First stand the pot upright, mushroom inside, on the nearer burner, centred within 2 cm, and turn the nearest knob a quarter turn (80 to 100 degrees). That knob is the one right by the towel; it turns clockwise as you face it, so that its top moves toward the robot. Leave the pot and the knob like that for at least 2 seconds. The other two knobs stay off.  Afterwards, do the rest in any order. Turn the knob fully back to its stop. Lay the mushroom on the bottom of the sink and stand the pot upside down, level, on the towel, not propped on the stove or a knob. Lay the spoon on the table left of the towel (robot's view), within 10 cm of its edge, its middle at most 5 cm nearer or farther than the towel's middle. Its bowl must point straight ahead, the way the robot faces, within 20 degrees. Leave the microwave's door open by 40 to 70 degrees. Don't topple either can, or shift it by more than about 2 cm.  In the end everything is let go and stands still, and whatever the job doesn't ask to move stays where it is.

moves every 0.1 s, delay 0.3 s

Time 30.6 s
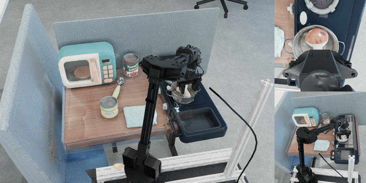C543 R547670433503600500406503467038

R497510497
R497511497
R497510497
R497506497
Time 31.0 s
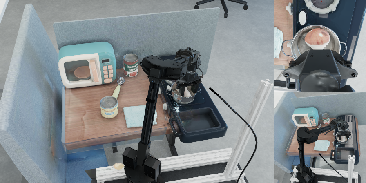C543 R547672433503600501405503468038

R497503497
R497502497
R498502498
R498502498
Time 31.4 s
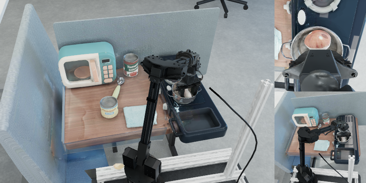C543 R547674433503600500405503468038

R498501498
R498501498
hold
hold
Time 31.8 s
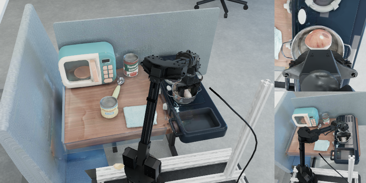C543 R547675432502600499405502468038

hold
R500499501500500500494
R500500500500500500494
R500500500500500500488
R500500500500500500488
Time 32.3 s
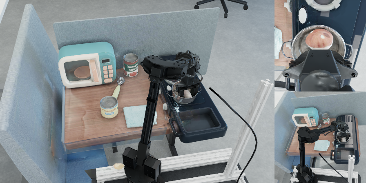C543 R547675432502600498405502468036

R500500500500500500488
R500499500500500500488
R500500500500500500489
R500500500500500500491
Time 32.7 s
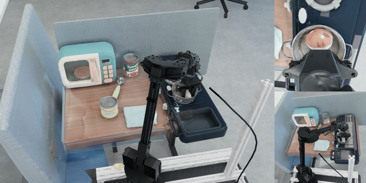C543 R547675432502600498405502468021

R500500500500500500492
R500500500500500500495
R500500500500500500495
R500500500500500500504
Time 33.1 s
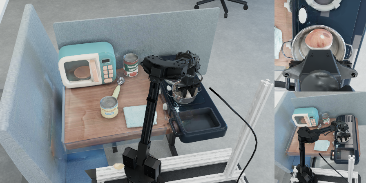C543 R547675432502600498405502468015

hold
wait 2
R501482501500502500500
R502464501500504500500
R503467499501508499500
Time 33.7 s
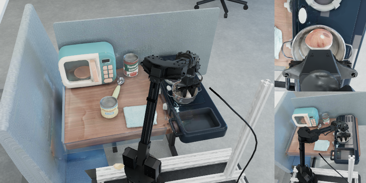C543 R547675432502600498405502468015

R504471499503510498500
R504486490501515499500
R505495484501519499500
R506498482501520499500
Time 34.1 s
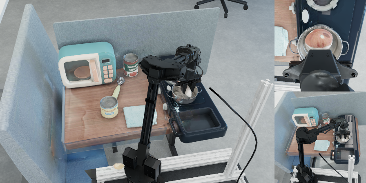C543 R546666430500600496403499476015

R505501482501520499500
R504501482501519499500
R504500482500519499500
R505501482500520499500
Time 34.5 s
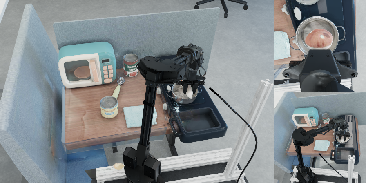C543 R547665425500600496400500504015

R505501482501520499500
R505502480501520499500
R505503479500520499500
R504505479500520500500
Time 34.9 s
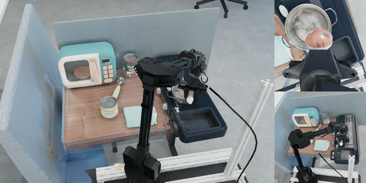C543 R547666418500600496405501532015

R505507481501520499500
R505511483500520499500
R504513486500520500500
R504519487500519500500
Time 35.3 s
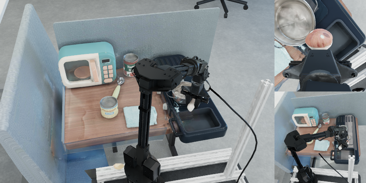C543 R548669410499600496419502558015

R503523488500517500500
R502518491500512500500
R501515494500506500500
R502516496499503500500
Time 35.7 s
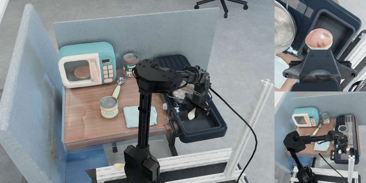C543 R550675406500600498437502577015

R501515496499503501500
R500511497
R501509498
R501508499
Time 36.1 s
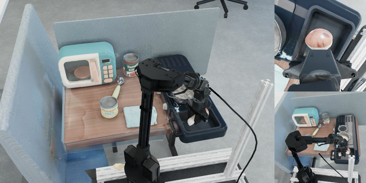C543 R550680405500600498441502581015

R500509498
R500509499
R500509499
R500508499
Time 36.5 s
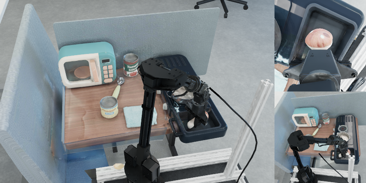C543 R550683404501600498441502581015

R500504499
R500502499
R500502499
hold
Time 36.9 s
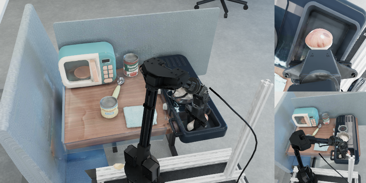C543 R550685404500600497441502581015

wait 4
R500500500500500500515
R499500500500500500515
R500500500500500500510
hold
hold
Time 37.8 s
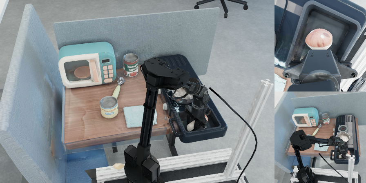C543 R550686404500600497442502581028

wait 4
R501482501499499498500
R501465503498497496500
R497466504498494491500
R494473504498491487500
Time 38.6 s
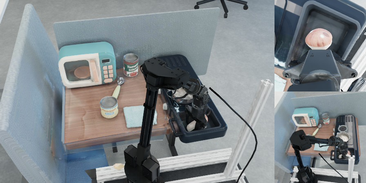C543 R549685403498600495442503582030

R485482506496488486500
R481485509495487484500
R478489508494486485500
R478491508494486485500
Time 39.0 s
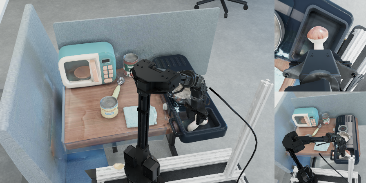C543 R549674404515598491438516576030

R480491507494487485500
R479491507494486485500
R480494508494486485500
R480496509493486485500
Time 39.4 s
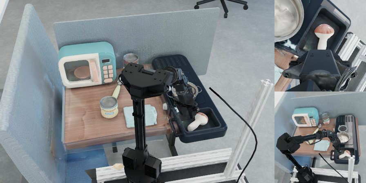C543 R543671406538592486433538564030

R481496510493486485500
R482497511493486485500
R482497513493486485500
R483499514493487485500
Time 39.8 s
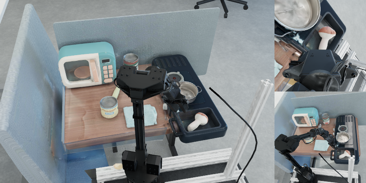C543 R537668409559579488434557550030

R484500516493487485500
R484501518493487485500
R484502518493487485500
R485502520494487485500
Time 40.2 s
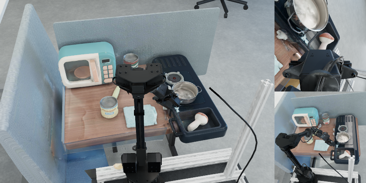C543 R532667412577563490442575532030

R486503520494487485500
R486504520493487484500
R485503521494488484500
R485504521494488485500
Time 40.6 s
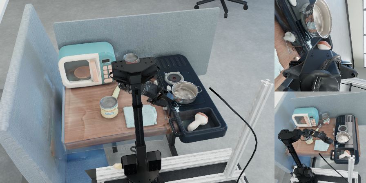C543 R528668418589545499456589516030

R486504519495488487500
R489504516495490489500
R491502513497493491500
R492501510498495494500
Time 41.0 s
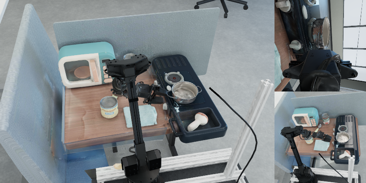C543 R524669426596525510475597502030

R497501507499496496500
R501500507500496497500
R503500506500497497500
R504501505499498497500
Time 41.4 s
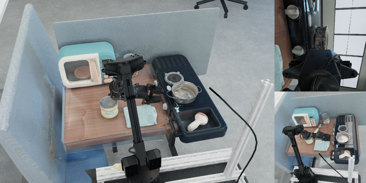C543 R523670429597517516484599497030

R505502504499498498500
R505501503
R502499502
R500499502
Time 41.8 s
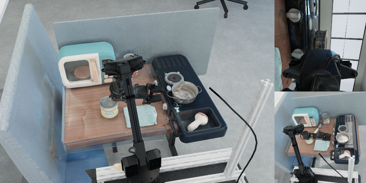C543 R524670430597513519487599495030

R499500502
hold
hold
hold
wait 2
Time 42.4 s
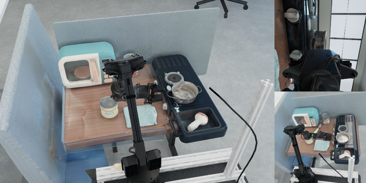C543 R525670431597513519488599495030

hold
R505500501
R510500500
R513501498
R512501498
R510500498
R508501498
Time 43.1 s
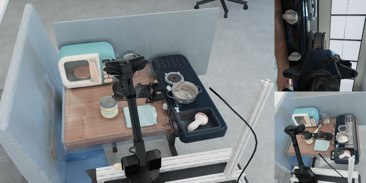C543 R527670432597513520488599496030

R508502498
R508502498
R507501498
R504501497
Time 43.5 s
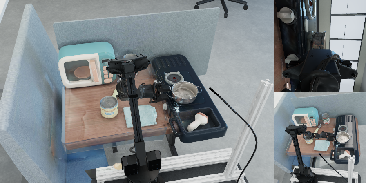C543 R530670432597513520488599497030

R502501498
hold
R500501498
R501501498
